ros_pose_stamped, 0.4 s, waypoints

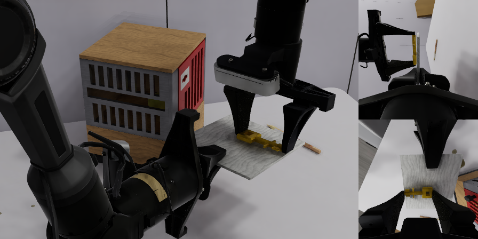R 301 -195 135, -9 11 -99, 86 52 -2, 65. L 289 -119 127, 56 -82 -13, -7 11 -99, 4. Camera -233 103 509, 82 -27 -50, -32 -95 0
right_pose: {position: {x: 0.3010, y: -0.1950, z: 0.1349}, orientation: {x: -0.491, y: -0.868, z: -0.025, w: 0.067}}
right_gripper: {position: 0.0652}
left_pose: {position: {x: 0.2887, y: -0.1194, z: 0.1273}, orientation: {x: -0.219, y: 0.717, z: -0.632, w: 0.195}}
left_gripper: {position: 0.0037}

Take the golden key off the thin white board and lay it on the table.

right_pose: {position: {x: 0.3037, y: -0.1962, z: 0.1420}, orientation: {x: -0.490, y: -0.869, z: -0.033, w: 0.058}}
right_gripper: {position: 0.0600}
left_pose: {position: {x: 0.2889, y: -0.1177, z: 0.1239}, orientation: {x: -0.221, y: 0.719, z: -0.629, w: 0.196}}
left_gripper: {position: 0.0000}
